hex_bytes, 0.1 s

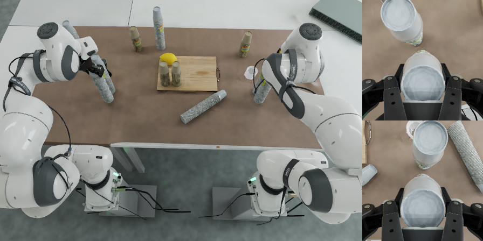R 394 879 659, 1 97 26, 100 -1 -2, 52. L -392 879 670, 8 97 24, 96 0 -28, 52. Camera 1130, -1 90 44, 100 1 0

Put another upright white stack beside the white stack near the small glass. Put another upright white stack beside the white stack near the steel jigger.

7FD80E8218008008006B47F77FB819800800800682
